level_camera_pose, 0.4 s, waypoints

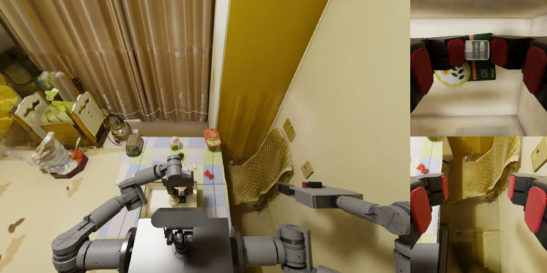R 442 791 394, -2 81 58, 100 1 2, 106. L -120 1174 521, 2 100 6, 100 -2 -1, 14. Camera 1695, 2 75 66, 100 -3 0
R610698349498581558600501502106 L470794380502600506600498499014

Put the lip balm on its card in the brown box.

R611697349498581558600501502106 L470797381501600505600499499006
